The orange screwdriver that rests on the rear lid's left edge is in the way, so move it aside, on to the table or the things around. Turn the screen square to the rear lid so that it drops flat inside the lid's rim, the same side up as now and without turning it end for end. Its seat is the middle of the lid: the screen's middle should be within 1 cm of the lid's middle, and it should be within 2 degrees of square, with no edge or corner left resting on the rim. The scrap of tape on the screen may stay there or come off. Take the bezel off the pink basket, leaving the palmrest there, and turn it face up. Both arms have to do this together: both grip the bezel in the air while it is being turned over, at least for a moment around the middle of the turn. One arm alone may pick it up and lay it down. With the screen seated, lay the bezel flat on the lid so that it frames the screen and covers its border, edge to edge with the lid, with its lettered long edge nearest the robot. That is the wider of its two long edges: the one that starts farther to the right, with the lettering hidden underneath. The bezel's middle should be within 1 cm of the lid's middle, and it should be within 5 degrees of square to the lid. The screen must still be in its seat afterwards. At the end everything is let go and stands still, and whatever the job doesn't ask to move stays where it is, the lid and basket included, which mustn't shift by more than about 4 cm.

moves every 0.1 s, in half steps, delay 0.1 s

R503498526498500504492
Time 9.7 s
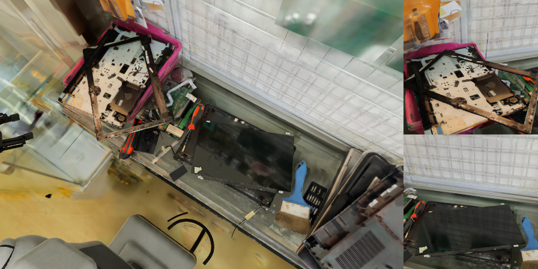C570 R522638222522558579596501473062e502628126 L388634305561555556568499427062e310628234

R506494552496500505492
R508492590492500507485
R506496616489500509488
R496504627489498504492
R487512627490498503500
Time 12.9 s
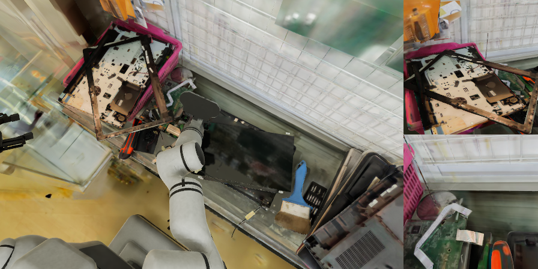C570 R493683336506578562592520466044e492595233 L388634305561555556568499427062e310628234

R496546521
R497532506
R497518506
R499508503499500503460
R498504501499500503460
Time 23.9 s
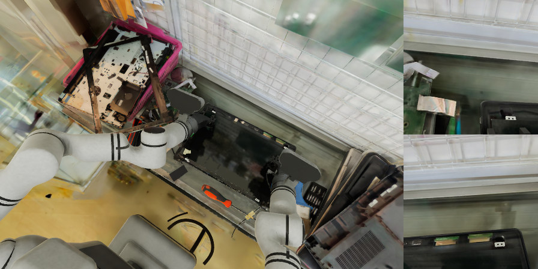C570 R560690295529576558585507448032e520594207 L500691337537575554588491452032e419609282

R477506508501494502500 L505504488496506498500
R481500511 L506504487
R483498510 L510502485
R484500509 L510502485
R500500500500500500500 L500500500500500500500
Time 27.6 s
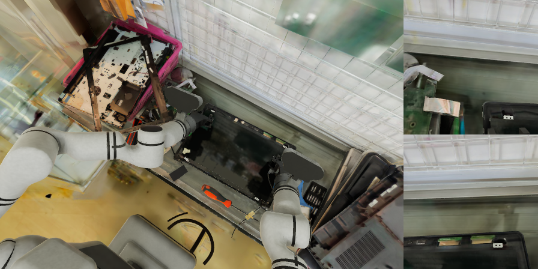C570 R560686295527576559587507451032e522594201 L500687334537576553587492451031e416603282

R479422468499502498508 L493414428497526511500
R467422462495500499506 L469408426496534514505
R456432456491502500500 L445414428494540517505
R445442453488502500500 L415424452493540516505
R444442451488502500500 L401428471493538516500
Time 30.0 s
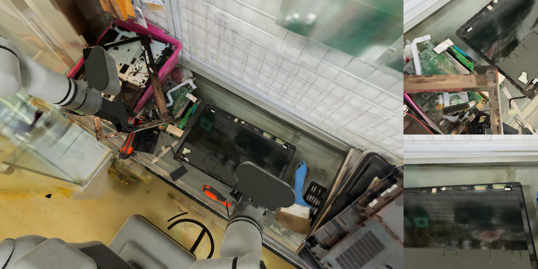C570 R526652267525588541585500448039e508574180 L448655316536593511527501404037e370585290

L495500503
L496500505
L496500505
L494500506
L494500506
L496500505
L496500505
L494500506
L494500506
L496500505
L496500505
L494500506
L494500506
L496500505
L513514511502500503500
L531530519
L541552520503500505500
L544566521505498504500
L531556514
L514540508
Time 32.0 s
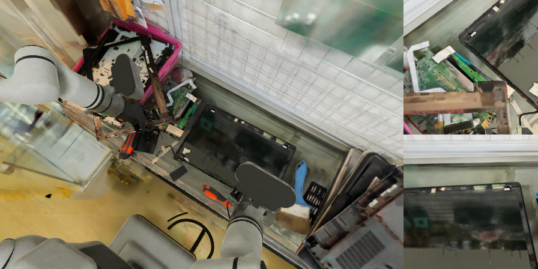C570 R526652267525588541585500448039e508574180 L459666319535593513527503404037e378588292

L500526509
L497520506
L497510506501500502463
L494506506499500503463
L492502507501498502477
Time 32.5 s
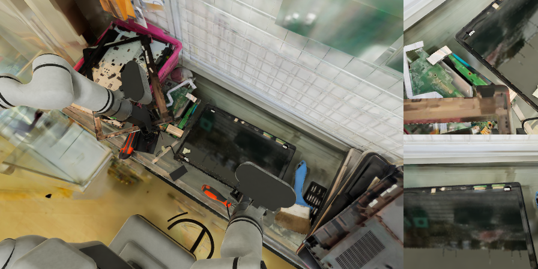C570 R526652267525588541585500448039e508574180 L460670320534593513527503404017e380590293

L494502506501498502484
L492502507501500502484
L492502507501500502484
L492502507
L494500506
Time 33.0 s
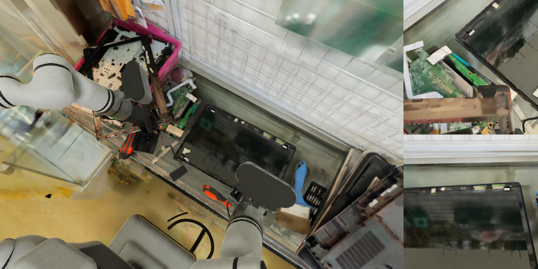C570 R526652267525588541585500448039e508574180 L460670320534593513527503404017e380590293

L494500506
L494500506
L494500506
L494500506
L496500505
L496500505
L498500504
hold
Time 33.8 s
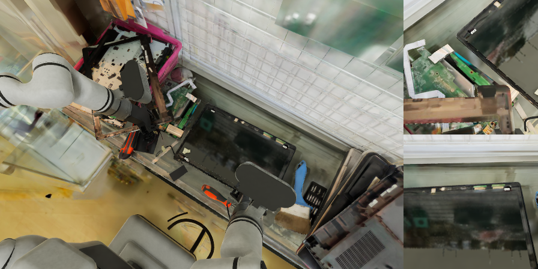C570 R526652267525588541585500448039e508574181 L459670320534593513527503404017e379590293

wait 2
R487494494496506509500 L495490482
R473486490493510520500 L490478462
R454476487493516536500 L487456436
R442472480490522547500 L483440418500506496490
R439470477489524550500 L490426414501514490490
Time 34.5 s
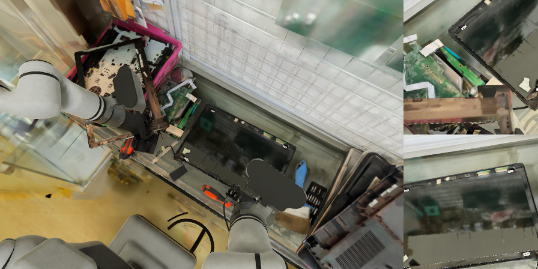C570 R518647264507594534576517437039e508574183 L456663308535593512526503404017e374585290

R437468478489524550500 L491424420501518486490
R440468479489524550500 L495420422501520481490
R441470481488524551500 L495420427499522478490
R443470484488524551500 L504418438497524470490
R445468488489524550500 L508420449494522465490
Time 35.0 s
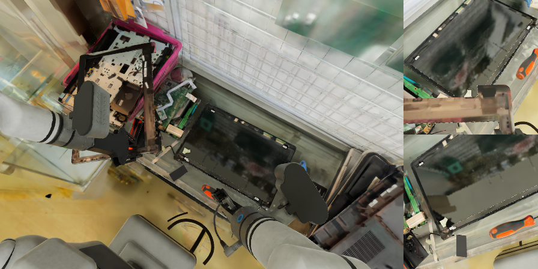C570 R502639259471592527547538420039e510576188 L456642288553585502505499400017e360580283

R449468492489524550500 L510430469492520461490
R451468495488524551500 L513438479489518460490
R456468500488524551500 L513446490487514461490
R458468503489524550500 L516448491487516461490
R462468510488524548500 L516452496485516462490
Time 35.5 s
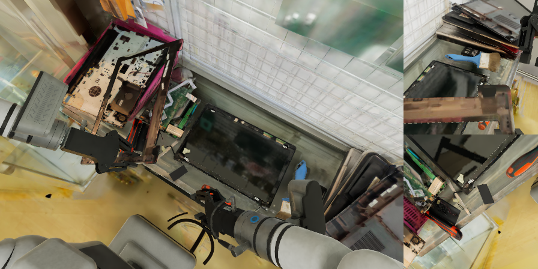C570 R490629258438573529508543410039e514580190 L461625280578560482482494402017e346584280

R464466514489524550500 L516452496484516463490
R467466519489522550500 L519450496483516462490
R472466523489524550500 L519450494483516462490
R472466528489524550500 L519452494483518462490
R475466528489524550500 L518450492484520461490
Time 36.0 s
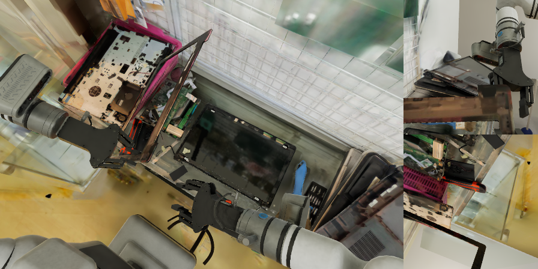C570 R481620263419544539471528409039e518584188 L465611278589527462463494407017e344595287

R475464528489526550500 L519450489483520462490
R475464528490526552500 L520448486483520462490
R481470523492520542500 L516456488487518468490
R487478517493516532500 L510464490488514475490
R491484512496510521500 L507474492493510483490
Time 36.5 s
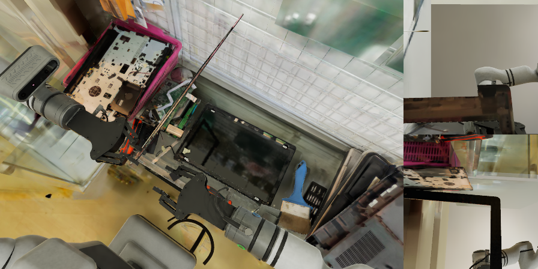C570 R476612270417515553447505415039e520585183 L469600276585496448448499415017e349610297

R495490507496506514500 L505484493494508490490
R498496504499504505500 L504490495499504494490
R498498501 L501494497
L499496498
L501496497
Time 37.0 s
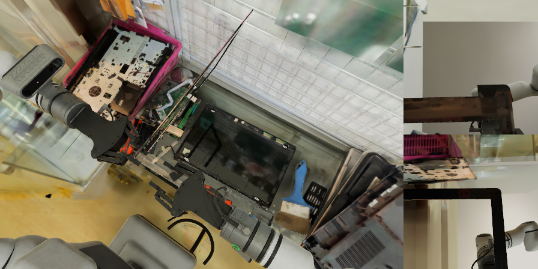C570 R475611271418511556444501417039e520585181 L470598275583491445445500416017e353614299

L501496497
L501496497
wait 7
R486504512501500502500
R470508524
R453510531500498504500
R446510538
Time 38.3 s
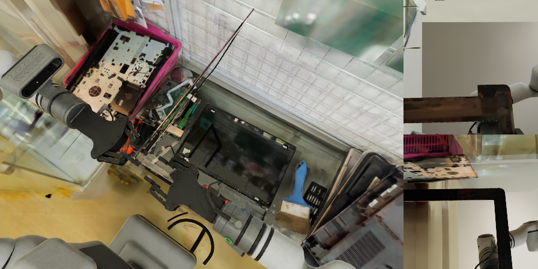C570 R470612275418509556444501417039e520585183 L470598275583491445445500417017e353614299

R457508529
R469504518
R483502510
R487502505
R495502503500500500461
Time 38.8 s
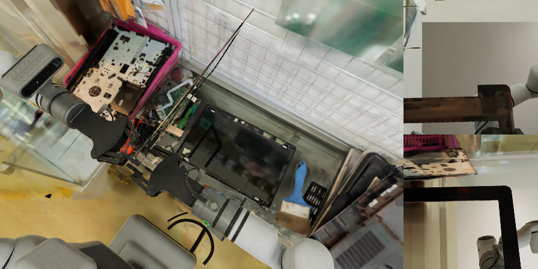C570 R463613280417509556444500417039e520585186 L470598275583491445445500417017e353614299

R496502500500500500461
R498502501500500500475
R500502500500500500484
R500502500500498500484
R500500500500498500484
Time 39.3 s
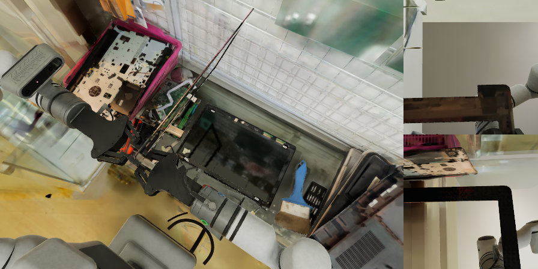C570 R463613280417509555444500417017e520585187 L470598275583491445445500417017e353614299

hold
hold
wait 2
R500502500496500493490 L496500500494500494490
R500502500492500486490 L492498502490500487490
R500502500487500477490 L488496507485500478490
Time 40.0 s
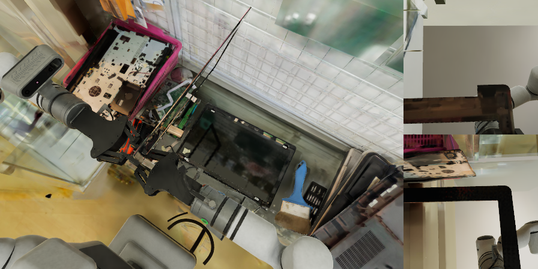C570 R463613280417514554445499416017e518584187 L469597275583485446445500416017e352618299

R501502502484500472490 L487494510481500474490
R501502502485500469490 L485496511480500472490
R500502500485500469490 L484496509480500472490
R500500500484500472490 L484498509479500475490
R500500500485498474490 L486498508482500476490
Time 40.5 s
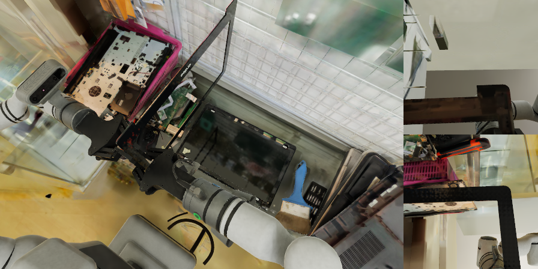C570 R463613280424542550444498417017e513578187 L466596278576458451446500416017e353636299

R501502502490498478490 L488500507484500479536
R499502503492500482490 L490502506486502483536
R498500501493500483490 L492502507489502485529
R497498499494498485490 L496504509490500487509
R518514492497492483490 L479520519493498492500
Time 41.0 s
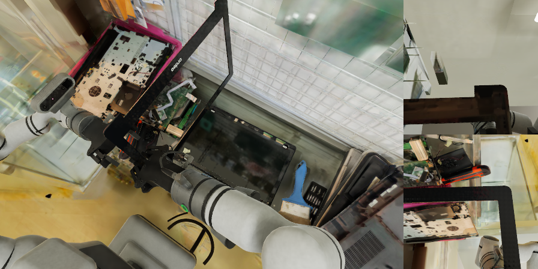C570 R463613280432558545444500417017e509575192 L463596279567442455445501417052e355647296

R536528486500484479490 L462536531
R565550477499478470490 L426546540503498510500
R583566469501470461490 L396546539509498520500
R587578459500468459490 L374522530519496529500
R583580455500470459490 L370500519523496535500
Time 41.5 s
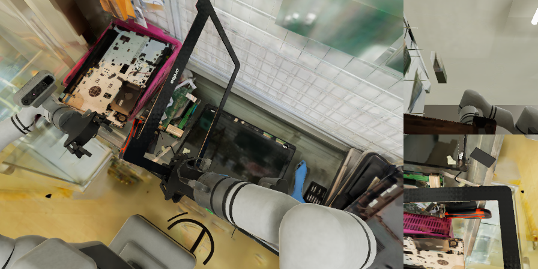C570 R479626272443576531468515406017e508577199 L441603286572450452444499417052e344643292

R585576456500470459490 L393492510521496532500
R587568459502468460490 L420498509518496527500
R595562469502470460490 L449502508510496517500
R601558475501470458490 L467500507506496510500
R600560482502468460490 L485504506504498507500
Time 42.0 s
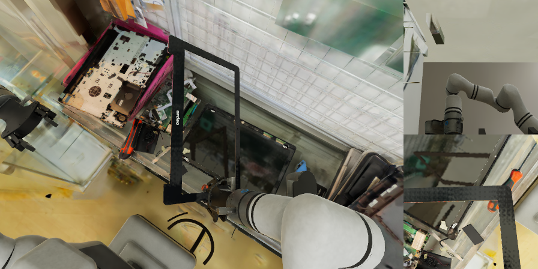C570 R503644263469593520505523403017e509578199 L422601287580470448445499417052e330625286

R597564484502468460490 L496502505
R595568492503468461490
R593566502506464462490
R592570516505462465490
R589572527506462467490
